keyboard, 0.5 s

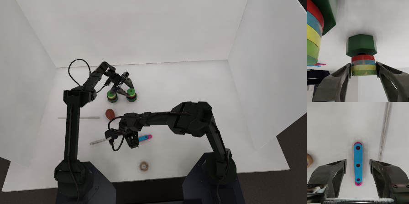R -114 911 331, 0 100 0, -32 0 95, 45. L -142 903 611, 63 71 -31, 45 0 90, 44. Camera 960, -1 86 52, 100 1 0

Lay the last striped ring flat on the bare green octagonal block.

R> f29 x1 L> d1 f5 s2 x12
